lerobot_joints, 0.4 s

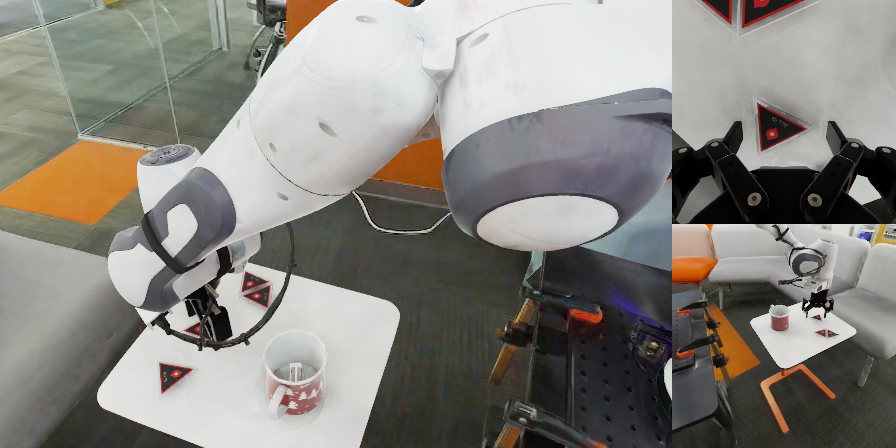R joints 27 78 -29 -74 46 140 96, 683 44 11, 0 0 -100, -90 43 0, 87. Camera 312 412 632, 29 -73 -61, -91 -40 5
{"j1.pos": 26.7, "j2.pos": 78.3, "j3.pos": -29.0, "j4.pos": -73.7, "j5.pos": 45.9, "j6.pos": 139.6, "j7.pos": 95.6, "grip.pos": 99}

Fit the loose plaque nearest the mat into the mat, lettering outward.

{"j1.pos": 26.8, "j2.pos": 78.2, "j3.pos": -29.0, "j4.pos": -73.9, "j5.pos": 45.9, "j6.pos": 139.6, "j7.pos": 95.6, "grip.pos": 54}
